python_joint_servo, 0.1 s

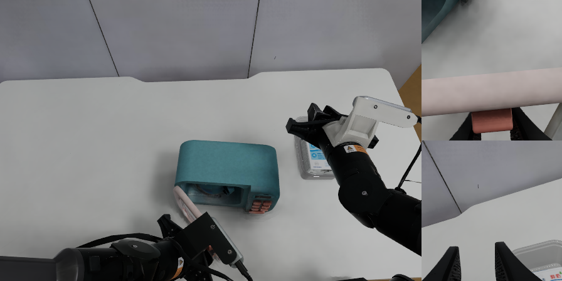R joints 22 67 -23 59 -32 -33, 334 -261 241, 93 -3 -38, -13 -96 -24, 22. L joints -76 96 -41 47 16 -61, 120 -25 96, 24 -42 -88, -85 -53 2, 20. Camera 11 -30 720, 49 -3 -87, -6 -100 0
right.servo_j([0.384, 1.166, -0.408, 1.035, -0.564, -0.578])
right.gripper.move(0.022)
left.servo_j([-1.319, 1.676, -0.709, 0.817, 0.271, -1.063])
left.gripper.move(0.020)

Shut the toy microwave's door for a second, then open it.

right.servo_j([0.575, 1.123, -0.357, 1.215, -0.638, -0.692])
left.servo_j([-1.257, 1.602, -0.616, 0.427, 0.135, -0.480])
left.gripper.move(0.017)
